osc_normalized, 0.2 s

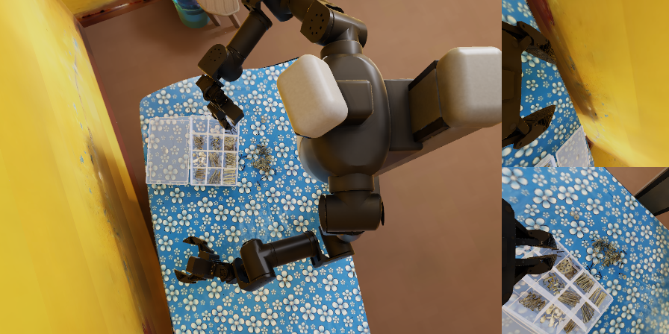R 304 -145 55, -23 23 -94, 73 68 -1, 12. L 495 337 128, 79 -21 -57, -28 -96 -2, 92. Camera 237 271 1433, 0 -18 -98, -100 3 0

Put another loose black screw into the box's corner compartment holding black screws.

[-0.115, 0.282, 0.045, 0.010, -0.003, -0.093, 0.63, 0.000, 0.000, 0.000, 0.000, 0.000, 0.000, -1.00]
